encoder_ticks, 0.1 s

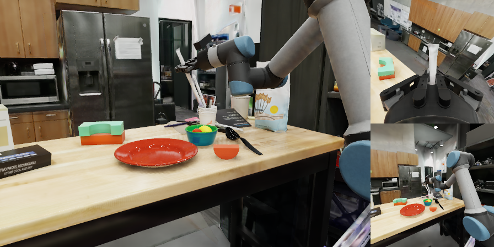R joints -199 -65 104 -203 -62 -31, 763 4 269, 95 17 -25, 26 -89 38, 11. Camera -35 723 292, 71 -66 -23, -68 -73 -1
-213,1309,3231,-258,1341,1693,11

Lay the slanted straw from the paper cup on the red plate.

-198,1286,3215,-226,1327,1698,11
